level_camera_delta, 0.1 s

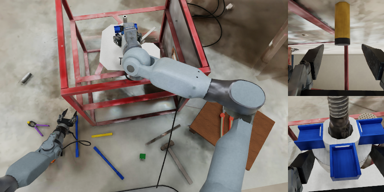R -46 755 567, -16 56 81, 98 1 18, 76. L -390 1200 318, 12 50 86, -99 0 14, 58. Camera 1297, 4 94 33, 100 -5 0

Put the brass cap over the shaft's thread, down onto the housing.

R500507500500500500458 L500500500500500500499
